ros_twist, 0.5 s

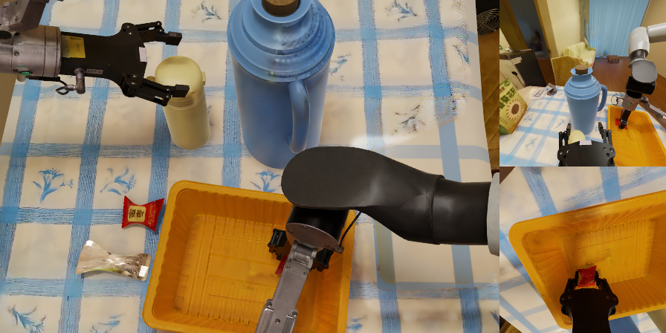R 338 -42 20, -1 8 -100, 35 94 7, 39. L 529 115 253, 16 -89 -44, -98 -17 0, 70. Camera 149 -10 849, 38 4 -93, 1 -100 -4

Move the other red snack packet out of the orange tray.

right_twist: {linear: {x: 0.002, y: -0.041, z: 0.165}, angular: {x: -0.01, y: -0.01, z: -0.11}}
right_gripper: {position: 0.037}
left_twist: {linear: {x: 0.000, y: 0.000, z: 0.000}, angular: {x: 0.00, y: 0.00, z: 0.00}}
left_gripper: {position: 0.070}
